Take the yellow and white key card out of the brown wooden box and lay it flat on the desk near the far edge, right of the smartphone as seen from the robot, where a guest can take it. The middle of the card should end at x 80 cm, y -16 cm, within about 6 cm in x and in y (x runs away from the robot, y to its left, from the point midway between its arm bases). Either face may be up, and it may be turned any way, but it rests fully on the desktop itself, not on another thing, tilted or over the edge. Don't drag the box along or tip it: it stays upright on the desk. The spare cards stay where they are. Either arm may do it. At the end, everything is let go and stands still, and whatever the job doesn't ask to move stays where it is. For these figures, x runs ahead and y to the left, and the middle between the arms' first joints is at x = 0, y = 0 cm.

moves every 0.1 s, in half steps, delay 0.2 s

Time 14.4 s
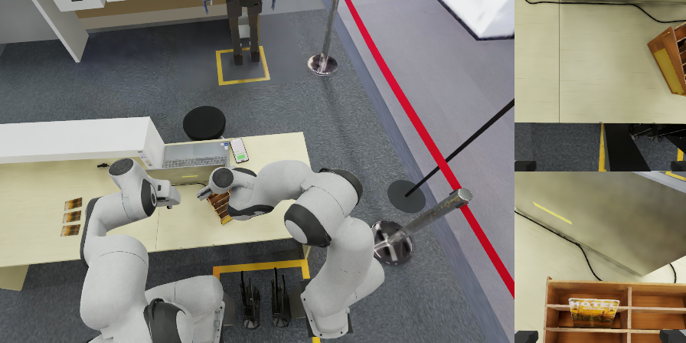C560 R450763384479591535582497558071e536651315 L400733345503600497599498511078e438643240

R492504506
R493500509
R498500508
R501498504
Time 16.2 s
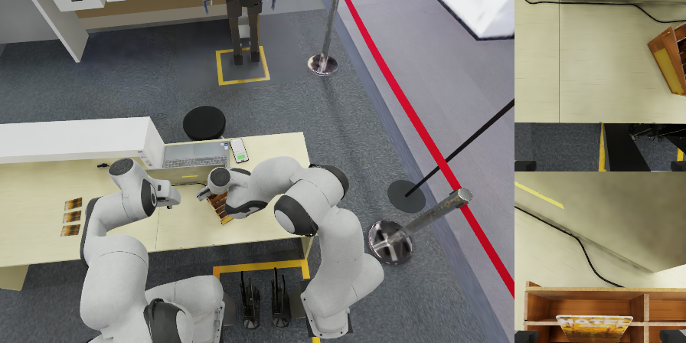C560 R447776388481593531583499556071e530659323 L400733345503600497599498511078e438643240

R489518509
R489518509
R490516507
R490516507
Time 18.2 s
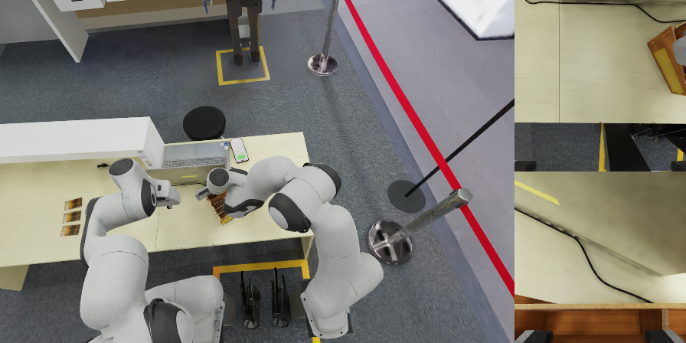C560 R445781390480593530583500555053e527663326 L400733345503600497599498511078e438643240

R502490501
R502478501502500501500
R502450499505500504500
R502424499509498505500
R503396497513498506500
R509380490515498504500
R513376483515498504500
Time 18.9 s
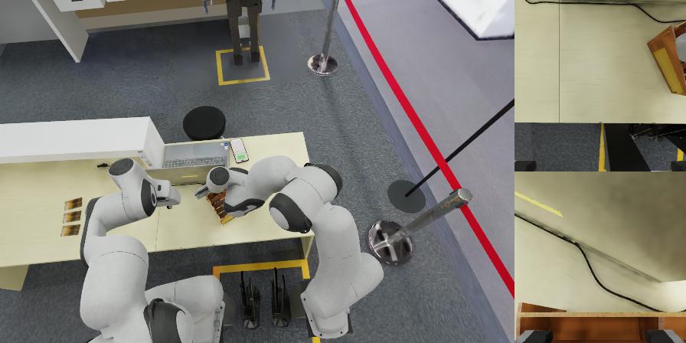C560 R444775392477592533583501555053e529661324 L400733345503600497599498511078e438643240

R517380478516498502500
R519414476510498501500
R521446477506500500500
R519474476
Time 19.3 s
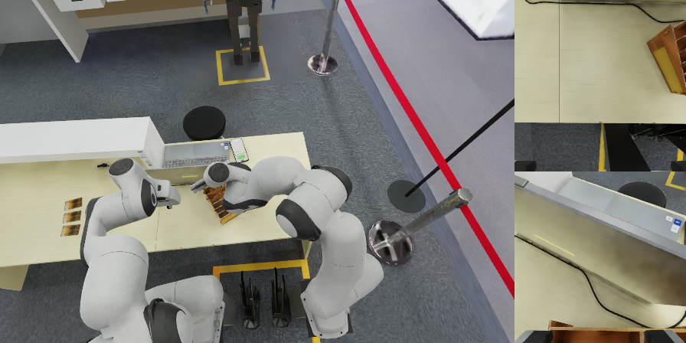C560 R443759392473588540583500556053e532655319 L400733345503600497599498511078e438643240

R518488480
R515490483
R513488485
R510486488
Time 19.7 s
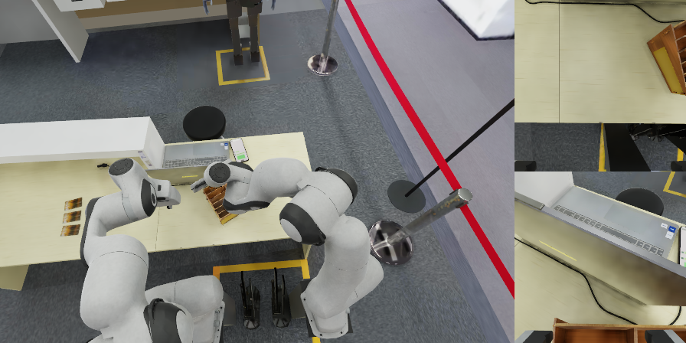C560 R444758391473587541583499556053e533653316 L400733345503600497599498511078e438643240

R509488490
R506492493
R503498497
hold
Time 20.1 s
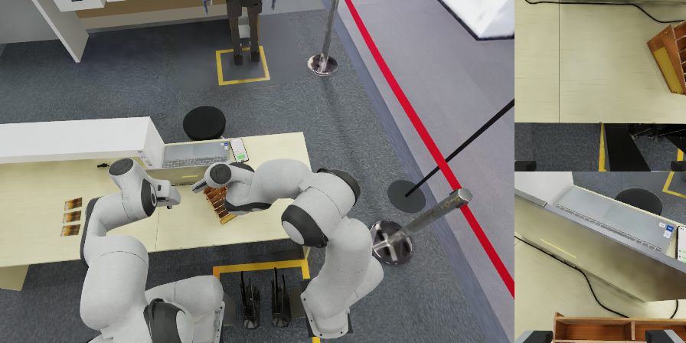C560 R445756390474587541583499556053e534651314 L400733345503600497599498511078e438643240

R498504501
R497504503
R497502503
R497502503
R497502503
R497502503
R497502503
R496502505
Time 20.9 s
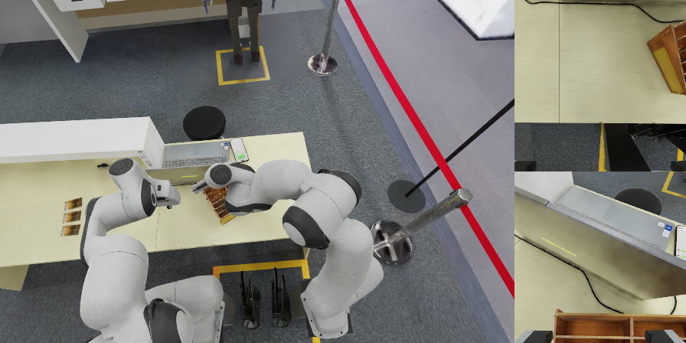C560 R446756389474587541583498556053e535651314 L400733345503600497599498511078e438643240

R496502505
R496502505
R497502503
R497502503
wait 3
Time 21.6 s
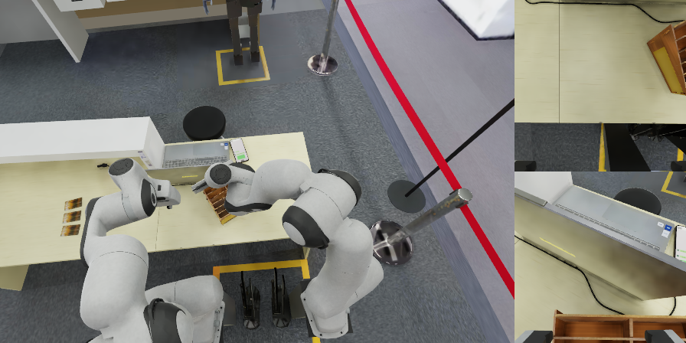C560 R445756390474587541583498556053e534651314 L400733345503600497599498511078e438643240

hold
hold
R527488508493510504500
R554476515483522508500
R556476514483524510500
